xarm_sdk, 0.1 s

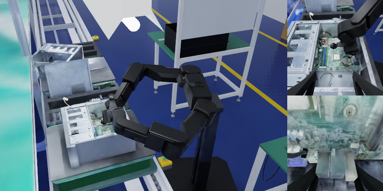R 571 15 37, -37 -11 -92, 28 -96 0, 53. L 613 230 286, 27 -79 -56, -96 -29 -5, 59. Base. Camera 481 1360 1177, -3 -82 -56, -100 4 0
right.set_servo_cartesian([571.3, 14.5, 37.5, 180.0, 22.6, 16.5])
right.set_gripper_position(448)
left.set_servo_cartesian([612.6, 230.4, 286.2, -174.9, -55.8, -77.5])
left.set_gripper_position(500)
base.move(0.0, 0.0, 0.0)

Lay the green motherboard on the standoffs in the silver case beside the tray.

right.set_gripper_position(576)
left.set_servo_cartesian([612.7, 230.3, 286.1, -175.1, -55.7, -77.4])
left.set_gripper_position(511)
